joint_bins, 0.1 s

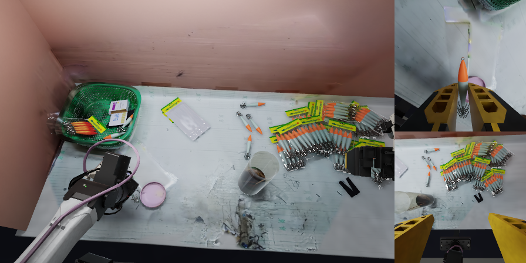R joints -13 77 97 -83 -6 -12, 275 -356 301, 45 0 -89, 1 -100 0, 94. L joints -12 67 41 -45 -8 -63, 240 283 85, 35 7 -94, 75 -62 23, 15. Camera 42 46 804, 50 3 -86, 5 -100 0

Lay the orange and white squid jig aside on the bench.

128 128 128 128 128 128 255 135 122 124 129 128 128 0
